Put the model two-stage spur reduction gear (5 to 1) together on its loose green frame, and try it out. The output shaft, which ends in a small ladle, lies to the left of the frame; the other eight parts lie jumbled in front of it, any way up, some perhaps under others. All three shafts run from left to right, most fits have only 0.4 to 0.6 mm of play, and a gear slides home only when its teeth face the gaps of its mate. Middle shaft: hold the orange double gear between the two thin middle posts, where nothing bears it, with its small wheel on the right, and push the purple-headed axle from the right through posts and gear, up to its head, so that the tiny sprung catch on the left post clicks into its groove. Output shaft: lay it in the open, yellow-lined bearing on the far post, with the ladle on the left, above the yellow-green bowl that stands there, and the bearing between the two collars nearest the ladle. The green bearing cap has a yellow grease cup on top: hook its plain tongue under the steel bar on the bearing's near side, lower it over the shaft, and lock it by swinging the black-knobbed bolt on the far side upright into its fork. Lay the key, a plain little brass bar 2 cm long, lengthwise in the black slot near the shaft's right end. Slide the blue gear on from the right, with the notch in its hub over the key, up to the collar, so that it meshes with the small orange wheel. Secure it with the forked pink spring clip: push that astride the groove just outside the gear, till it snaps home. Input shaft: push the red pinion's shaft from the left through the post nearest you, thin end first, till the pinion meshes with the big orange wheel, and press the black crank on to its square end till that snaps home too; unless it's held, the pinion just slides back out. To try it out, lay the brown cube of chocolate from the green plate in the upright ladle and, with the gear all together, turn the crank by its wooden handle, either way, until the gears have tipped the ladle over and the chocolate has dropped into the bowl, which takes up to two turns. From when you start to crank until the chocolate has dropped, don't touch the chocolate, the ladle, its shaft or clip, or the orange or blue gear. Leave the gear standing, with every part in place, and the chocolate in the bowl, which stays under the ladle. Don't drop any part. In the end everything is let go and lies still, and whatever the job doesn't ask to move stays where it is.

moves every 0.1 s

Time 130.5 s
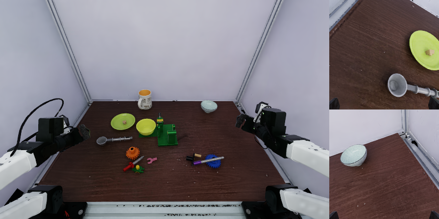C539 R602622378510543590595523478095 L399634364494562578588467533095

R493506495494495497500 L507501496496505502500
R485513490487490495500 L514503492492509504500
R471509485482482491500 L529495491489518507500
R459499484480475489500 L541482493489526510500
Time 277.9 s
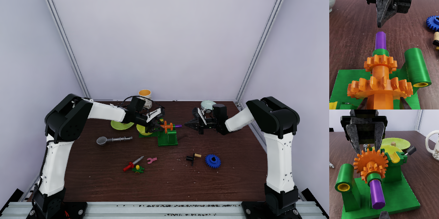C539 R528642391403520512511498599000 L500645387586550506507500400033

R508509497498500499500
R504509496
R502508496
R502508496
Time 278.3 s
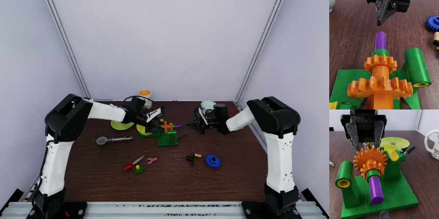C539 R529643391403520511511497599000 L500645387586550506507500400033

R502508496
R502508496
R502508496
R502507496
R501505497
R501504499
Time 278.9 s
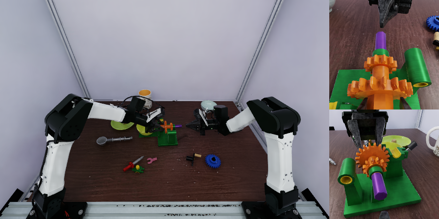C539 R529644390403521511511499599000 L500645387586550506507500400033

R500502500
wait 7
R503501498499499499500 L500500499
R505501496 L501500498500501499500
R512499495 L501500498
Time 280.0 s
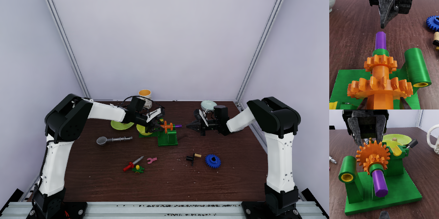C539 R530645390403522511511500599000 L500645387586550506507500400033

R518496495 L500500498
R519492496 L499500497
R518487498 L498500496500502500500
R512483498503499501500 L492497495
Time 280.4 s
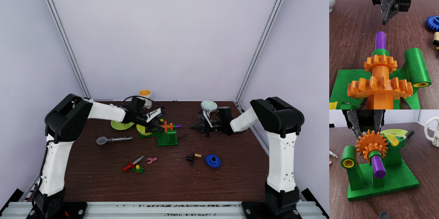C539 R536647390403523511512503599000 L500645387586550506507499400033

R507483498504499502500 L486495493499503500500
R503485497503499502500 L474490491499503501500
R501487497503498501500 L465485490498502501500
R500486499503499501500 L457484488498502503500
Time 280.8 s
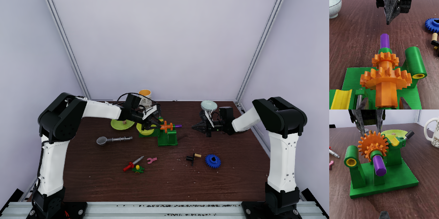C539 R538646389403523511512503599000 L494638389588547509508503400033

R500486500503499501500 L455488484496502504500
R500485500504499501500 L448506476493502510500
R500485500504499501500 L446525466489502516500
R500486501503499501500 L435543461485500522500
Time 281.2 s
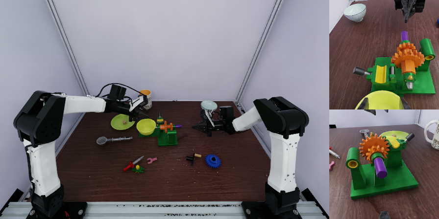C539 R538644389403522511511501599000 L477629395585549521515515402033

R500491501 L424552460484497527500
R499497501 L415556456483497530500
L412556451481498531500
L416552445479501530500
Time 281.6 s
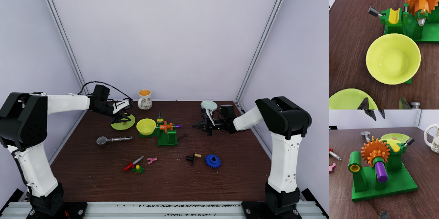C539 R538643389403522510511500599000 L450635395567567530523520405033

L421550440477502528500
L432545437475504524500
L442541436474505519500
L458535439474506514500
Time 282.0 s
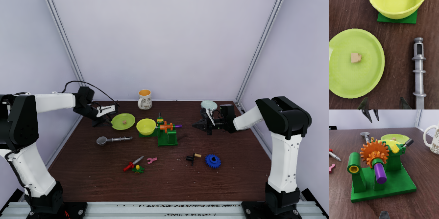C539 R538642389403522511511500599000 L425642391548583529525520405033

R500502500 L469530442475506510500
R500502500 L485525447477506505500
R500502500 L495520453479506502500
R500502499 L504517457481505499500
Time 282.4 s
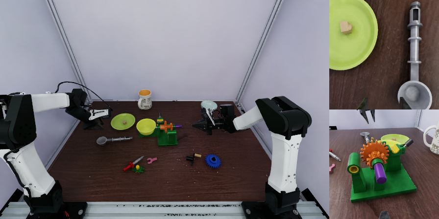C539 R538642389403522511511500599000 L416645387540588525523516404033

R500502500 L510516460482505498500
R500502500 L513515462483505497500
R500502500 L514514462483505497500
R500502500 L514514462483505496500
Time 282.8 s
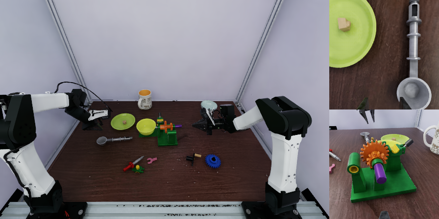C539 R538642389403522511511500599000 L415645387539589524522516404033

R500502500 L514514462483504496500
R500502500 L514513464484504496500
R500502500 L512512467485503496500
L510510472487502496500
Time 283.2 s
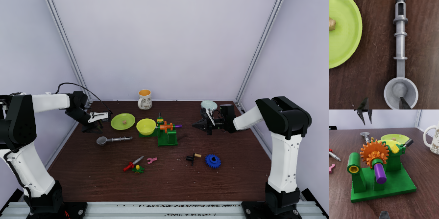C539 R538642389403522511511500599000 L416647382541590517521509403033

L507506480490501497500
L504504487493500498500
L502503493496500499500
L500503496
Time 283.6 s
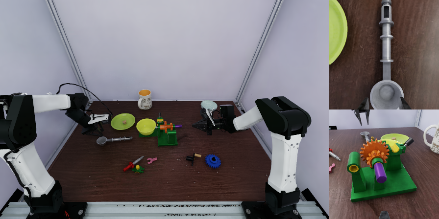C539 R538643389403522511511500599000 L418647378543590511520503402033

L500503499
L499502500
L499502502
L499501502
L499501502
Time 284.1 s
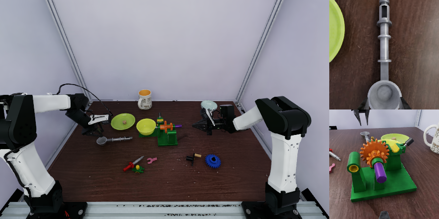C539 R538643389403522511511500599000 L418648377543590510520502402033

L499501502
L499500502
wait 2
L503504506502500500500
L507508510503499499500
L513519511503499499500
L518527510503499498500
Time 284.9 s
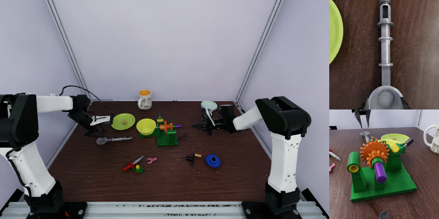C539 R538643389403522511511500599000 L420651378543590510519502402033

L518530507502499499500
L516528507502499499500
L512520508
L509515508503498499500
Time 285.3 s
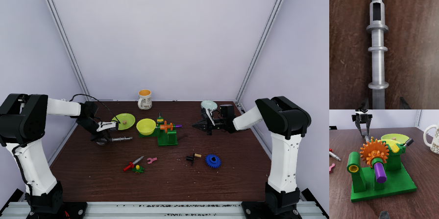C539 R538642389403522511511500599000 L425661377544590508518500402033

L506509507
L504506506501499499500
L503503505
L502501505
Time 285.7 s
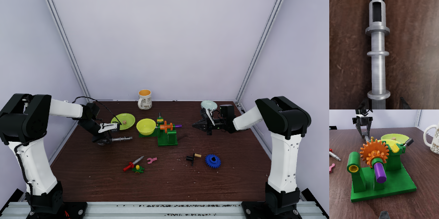C539 R538642389403522511511500599000 L426663378544589508518500402033

L501500504
L501499504
L501499504
L501499504
L501499504
L500499504
L500499504
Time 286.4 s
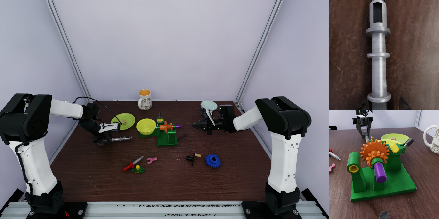C539 R538642389403522511511500599000 L426663378544589508518500402033

L500498504
L500498503
L500498503
L500498502
L500498502
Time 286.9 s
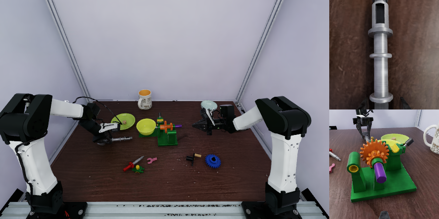C539 R538642389403522511511500599000 L426663378545589508519500402033

L500498502
hold
hold
hold
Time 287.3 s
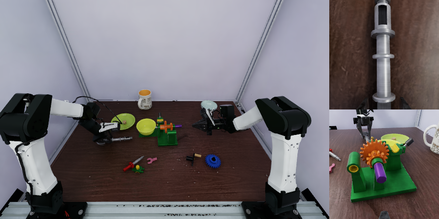C539 R538642389403522511511500599000 L426663379545589509519500402033

hold
hold
L500500499500500501473
L500500499500500501473
L500500499500500501484
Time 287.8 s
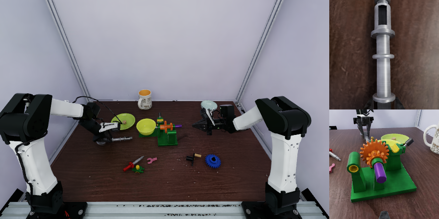C539 R538642389403522511511500599000 L426663379545589509519501402022

L499500499500500501485
L499500499500500501485
L499500498
L499500497
L499495493497500501490
L498489490496500501490
L499474488494500501490
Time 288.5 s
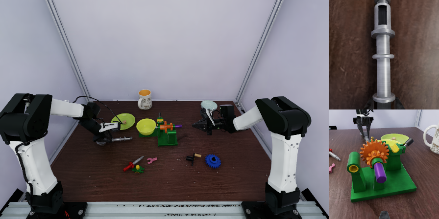C539 R538642389403522511511500599000 L426663378544590507519499402022

L500459488494499501490
L506437495496499500490
L512420503
L525414514502499499490
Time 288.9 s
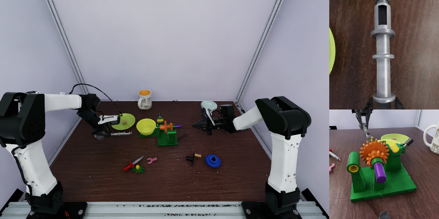C539 R538642389403522511511500599000 L428647380542590505519497402022

L534417519504499499490
L550435523504500499490
L561451526503500498490
L571477529501501498490
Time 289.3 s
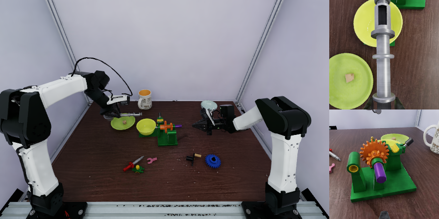C539 R538642389403522511511500599000 L446624390544589514515508401022

L575496530499501498490
L574508525499500497490
L572509523501500496490
L563509518503500496490
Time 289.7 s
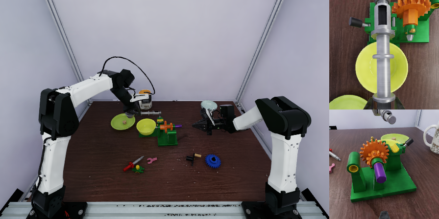C539 R538642389403522511511500599000 L470628396545589510510506401022

L558506519505500495490
L546506518506500494490
L538506518506500494490
L526507517506500494490
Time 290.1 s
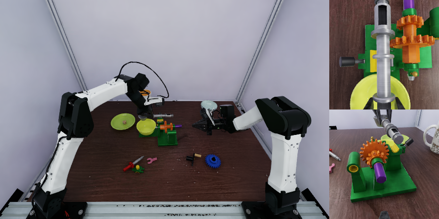C539 R538642389403522511511500599000 L485633397547588509506507400022

L518506518506499495490
L510505516506499495490
L507506513505499496490
L504508510503499497490
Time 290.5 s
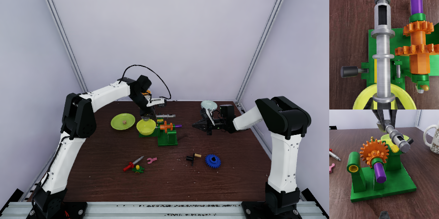C539 R538642389403522511511500599000 L487636399548587511507508401022

L502507507502499498490
L502503508503499497490
L502502508503499497490
L502500507503500497490
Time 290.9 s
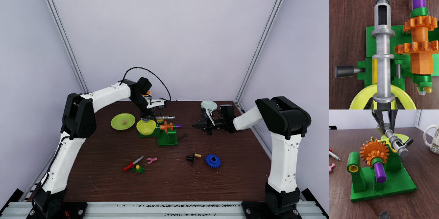C539 R538643389403522511511500599000 L487638398547587510507507401022

L503496508503500497490
L503495508503500497490
L503495508503500497490
L503495507503500497490
L503496506503500497490
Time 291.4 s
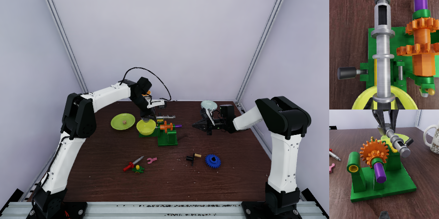C539 R538643389403522511511500599000 L488638399548587512507509401022

L502497504
L501498502
hold
L499500498
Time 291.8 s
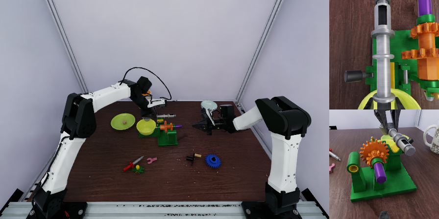C539 R538643389403522511511500599000 L489637401550586514508511401022

L498500498
L498500498
L499499498
L499497499
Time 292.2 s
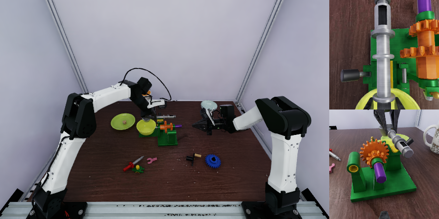C539 R538643389403522511511500599000 L488639400549586513508510401022

L500496500
L500496500
L500496500
L500496500
L500497500
L501498500
L501499501
L501501501
L501504502500501499490
L500507501
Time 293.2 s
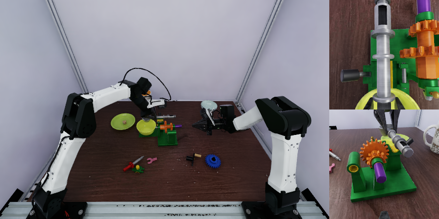C539 R538643389403522511511500599000 L488638400550586512508510401022

L500509501
L499510501
L500507501
L501503501
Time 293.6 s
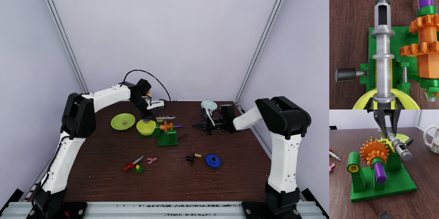C539 R538643389403522511511500599000 L488641400550586511508509401022

L501501501
hold
hold
hold
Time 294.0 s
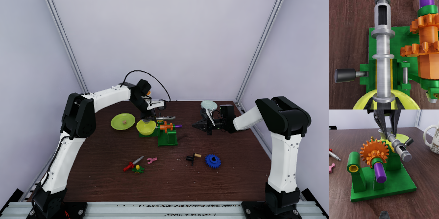C539 R538643389403522511511500599000 L488641400550586511508509401022

hold
hold
hold
hold
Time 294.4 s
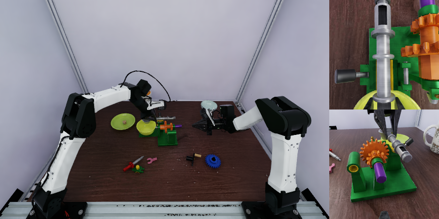C539 R538643389403522511511500599000 L488642400550586512507509401022

hold
L501500501
hold
L501503502
L501506502
